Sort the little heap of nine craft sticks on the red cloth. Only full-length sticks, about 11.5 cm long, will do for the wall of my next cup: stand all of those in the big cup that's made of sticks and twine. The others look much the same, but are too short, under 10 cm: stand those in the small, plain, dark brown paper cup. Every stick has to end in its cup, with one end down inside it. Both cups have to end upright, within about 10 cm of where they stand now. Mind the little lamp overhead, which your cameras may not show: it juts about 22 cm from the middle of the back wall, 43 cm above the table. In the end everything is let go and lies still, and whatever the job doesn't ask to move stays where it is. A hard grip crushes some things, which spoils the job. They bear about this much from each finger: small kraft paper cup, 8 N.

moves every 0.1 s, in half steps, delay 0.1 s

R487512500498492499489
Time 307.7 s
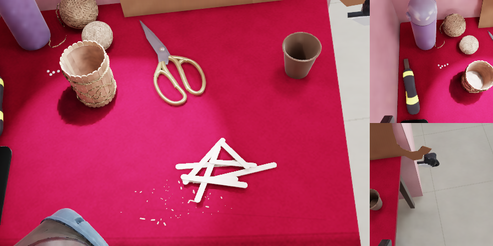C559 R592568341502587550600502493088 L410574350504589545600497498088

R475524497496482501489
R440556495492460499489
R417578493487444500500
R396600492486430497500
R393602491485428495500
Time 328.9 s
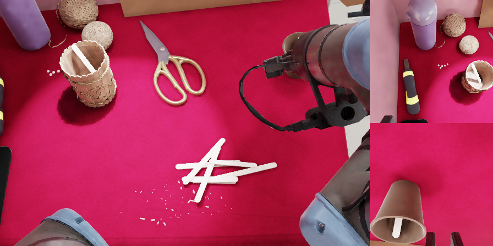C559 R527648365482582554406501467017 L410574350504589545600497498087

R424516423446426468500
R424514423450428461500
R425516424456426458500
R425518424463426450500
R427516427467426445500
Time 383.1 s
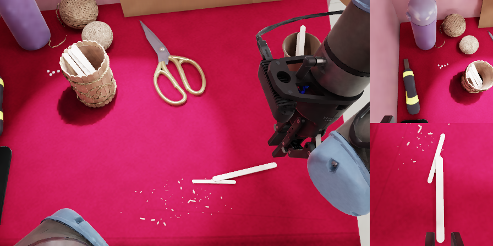C559 R520660331466594492479500598017 L410574350504589545600497498087

R477576494
R488558498
R498532499
R500520500
R501506498
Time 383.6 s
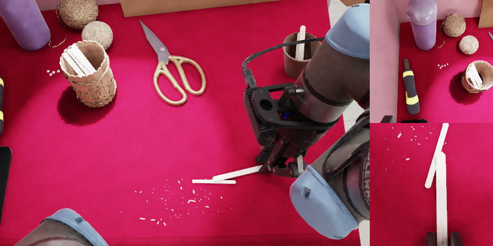C559 R517672330466594492479500598017 L410574350504589545600497498087

R500504500
hold
hold
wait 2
R500500500500500500483
R500500500500500500483
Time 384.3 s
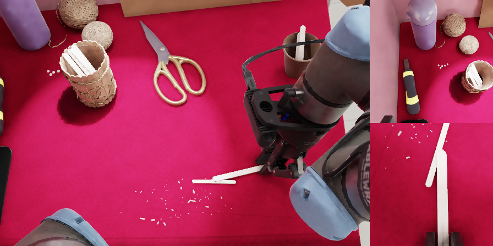C559 R517673330467594492479501598017 L410574350504589545600497498087

R500488500500500500485
R500478500500498500492
R504446501500498500492
R508426503500500500492
R518408504
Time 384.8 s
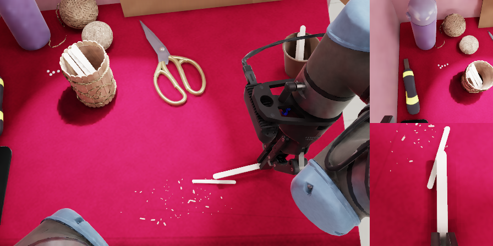C559 R517668330467594492478501597008 L410574350504589545600497498087

R526412505
R526432505
R518454504
R508480501
R502490501
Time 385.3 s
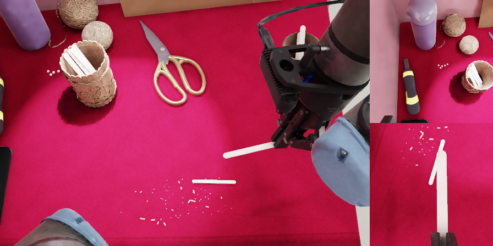C559 R522652331467594492478501598008 L410574350504589545600497498087

hold
hold
R490496505501490496492
R479492510503482491492
R465488519505468485492
R458486521507464481492
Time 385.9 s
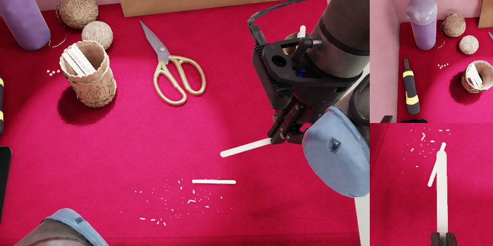C559 R519651332471595491471500596008 L410574350504589545600497498087

R453484523507460481492
R453482523509460480492
R455482524511458483492
R453484523512458483492
R453484523512460483492
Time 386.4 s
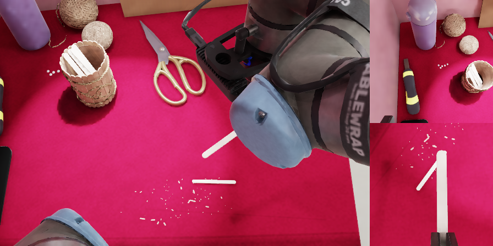C559 R509647337488599491443500582008 L410574350504589545600497498087

R453484525514460484492
R454482526514460484492
R453484525516458486492
R453482525517460487492
R453484525517460487492
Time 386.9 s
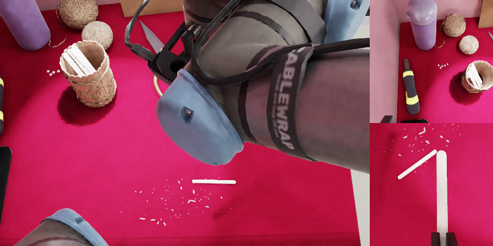C559 R499643343501600501420500560008 L410574350504589545600497498087

R453482525519460488492
R451484525519458490492
R451482525520458492492
R450482527519460494492
R450482527521460495492
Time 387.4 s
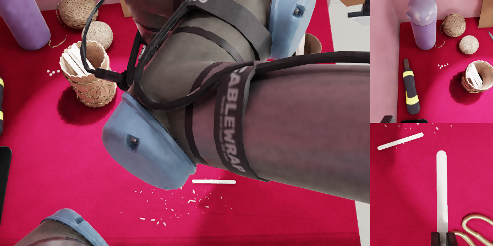C559 R488639349506598517405500532008 L410574350504589545600497498087

R450482527521460495492
R450482527520458497492
R450482527520460497492
R450482527522460499492
R451484523522460499492
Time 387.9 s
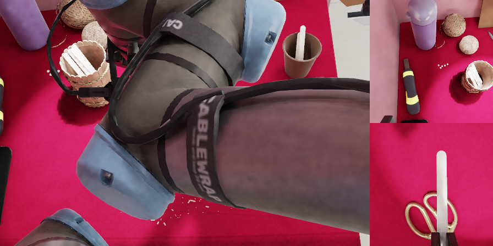C559 R476634355500594534400500500008 L410574350504589545600497498087

R453486523520458503492
R451486525520458503492
R451484525521460506492
R451484525521460506492
R451484523519460507492
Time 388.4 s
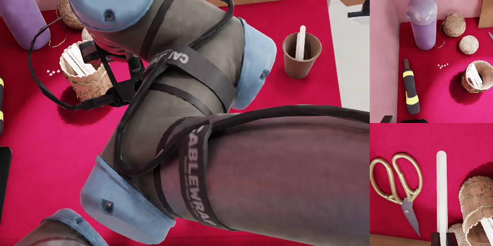C559 R465630361484587547405500468008 L410574350504589545600497498087

R451486525519460507492
R451484525518460509492
R451486525517460511492
R451484523517458512492
R451484523516458514492
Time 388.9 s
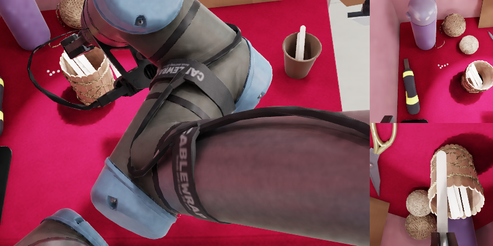C559 R453626366462577551420500440008 L410574350504589545600497498087

R451482525516460514492
R451482525514460516492
R456486520512466513492
R464488517509472512492
R480494508504486506492
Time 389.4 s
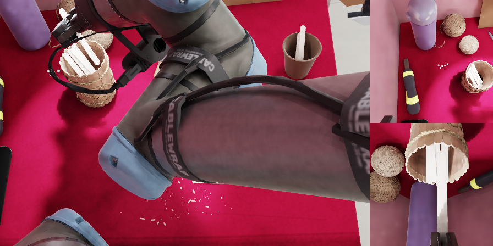C559 R442622371439566544442500419008 L410574350504589545600497498087

R494498504501494503492
hold
hold
R488506510
R474512518
R464536523
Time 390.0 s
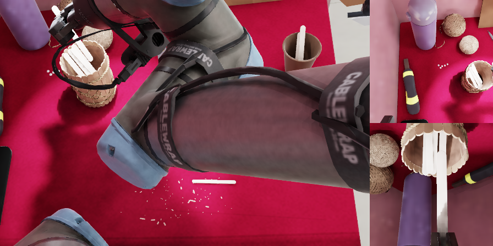C559 R439622373436565542445500416008 L410574350504589545600497498087

R467556520
R487580508
R506590496
R520588486
R519576488
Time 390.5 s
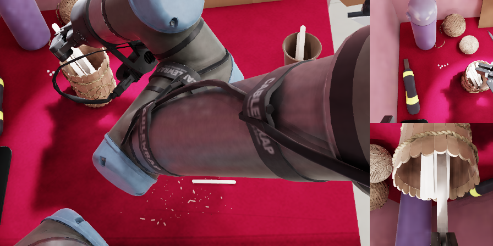C559 R436636375436564542445500416008 L410574350504589545600497498087

R514554490
R512544491
R508524495500500500514
R506514496500500500506
R501504498500500500506
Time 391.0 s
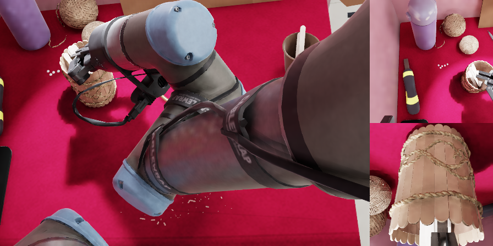C559 R439646373436564542445500416013 L410574350504589545600497498087

hold
hold
hold
R505484498
R509468493
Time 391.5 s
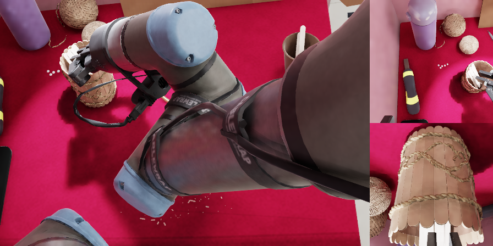C559 R439646373436565542445500416014 L410574350504589545600497498087

R526448480496496494500
R539444468493494489500
R562472442484484473500
R574506425480478461500
R588534411473472450500
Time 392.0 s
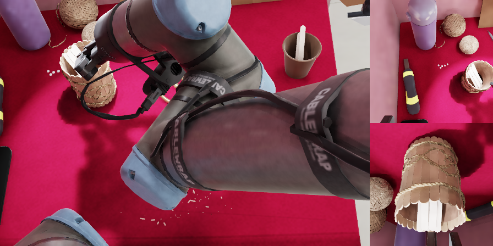C559 R447639366441574534451500413014 L410574350504589545600497498087

R592536406475470446500
R595538403476470442500
R595538403481470442500
R592536404483470441500
R592536404485468441500
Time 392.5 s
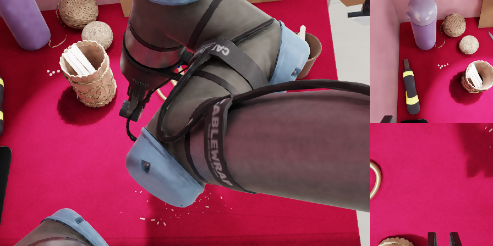C559 R468648344476597507472500404014 L410574350504589545600497498087

R588532411488470445500
R583530417493472449500
R560522441497482463500
R540514459499486474500
R517506483500496489500
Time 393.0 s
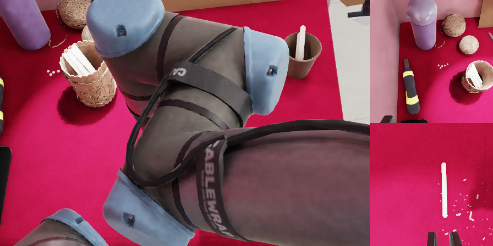C559 R486655326514599499492500400014 L410574350504589545600497498087

R509502493499498496500
hold
hold
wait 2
R504518499
R511538500
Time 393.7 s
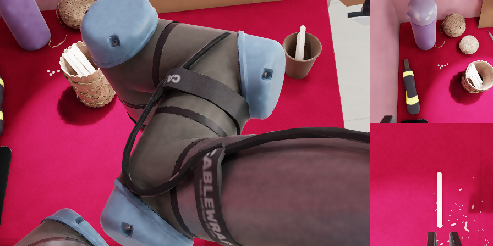C559 R488655325517599499493500400014 L410574350504589545600497498087

R517570500
R520586499
R513580498
R507560498
R502532501
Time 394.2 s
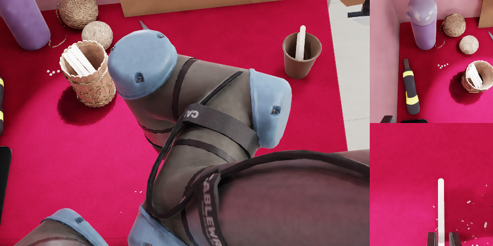C559 R490670324517599499493500400014 L410574350504589545600497498087

R502520501
R502508501
R502504501
hold
hold
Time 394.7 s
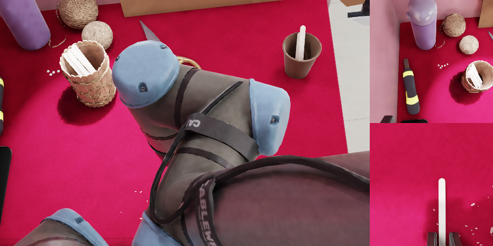C559 R491673324517599499493500400014 L410574350504589545600497498087

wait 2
R500500500501500498486
R500500500501500498486
R498490499500500500488
R498478499
R496446501
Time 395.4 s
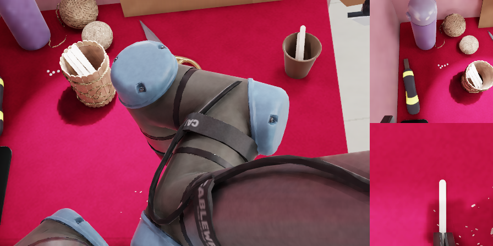C559 R491673324518598499493500400005 L410574350504589545600497498087

R496424501
R489408500
R485408501
R485428501
R489450500
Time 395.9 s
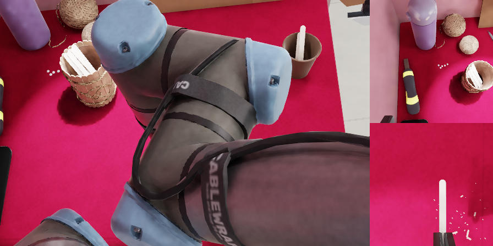C559 R489656325517598499493500400005 L410574350504589545600497498087

R496478499
R496490499
hold
hold
R505496508501506504496
R513496517500514511496
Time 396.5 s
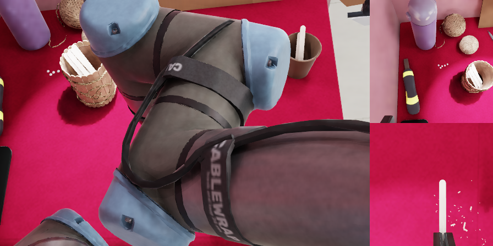C559 R488651325517599499493500400005 L410574350504589545600497498087

R526494529502524518496
R530494534503528520496
R535492538505530521496
R532492539505530521496
R533492538507530522496
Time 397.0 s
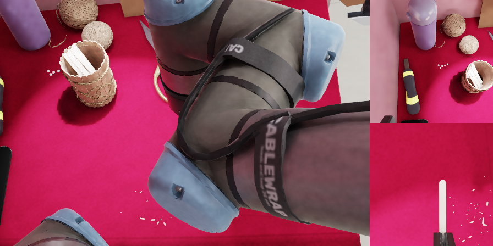C559 R494650332503600499475500403005 L410574350504589545600497498087

R533492538508530520496
R535492538508530520496
R532492539508530520496
R532492539510530521496
R532492539512530519496
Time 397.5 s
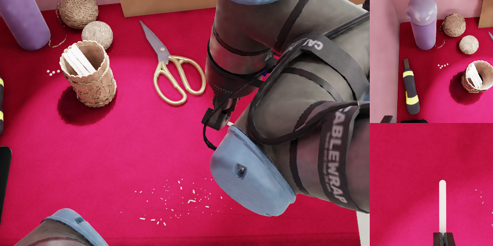C559 R501648341487599507453500412005 L410574350504589545600497498087

R535492538513530517496
R534492540513532517496
R534492540513530517496
R534492540515530516496
R536492541516530514496
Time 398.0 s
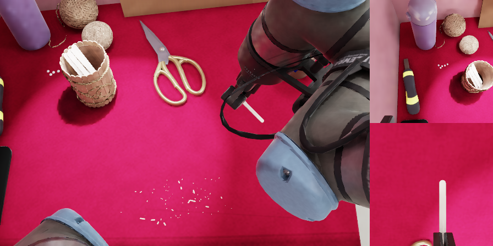C559 R508646350476595521433500426005 L410574350504589545600497498087

R536490541516532514496
R536490541516530514496
R535492538519530513496
R534492540519530513496
R536494541519532511496
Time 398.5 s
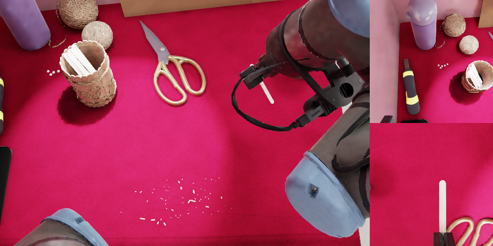C559 R516644359473588540417500443005 L410574350504589545600497498087

R536494541517530511496
R537494539518530509496
R535492538520530509496
R537492539521530508496
R535494538521530506496
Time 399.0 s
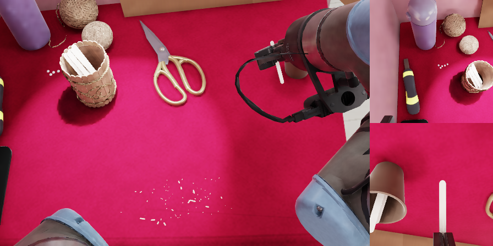C559 R524642368478578559406500465005 L410574350504589545600497498087

R536494541521530506496
R535494538521530506496
R537492539522530504496
R535492538521530501496
R537492539521530501496
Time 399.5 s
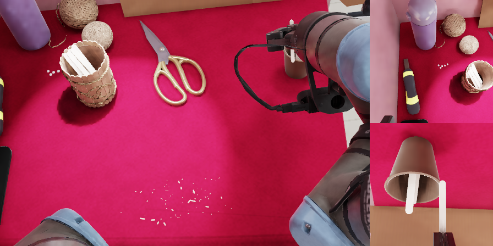C559 R532640377491566575401500488005 L410574350504589545600497498087

R530494534519526501496
R526494529517522500496
R513496517509514499496
R506498506504506501496
hold
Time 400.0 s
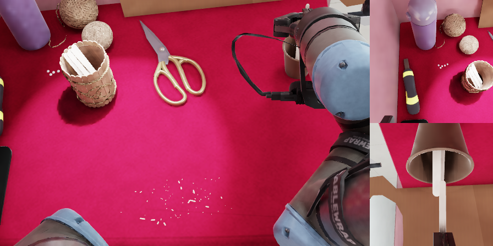C559 R538639384505556583400501505005 L410574350504589545600497498087

hold
hold
hold
R500522511
R503542522
R502568511
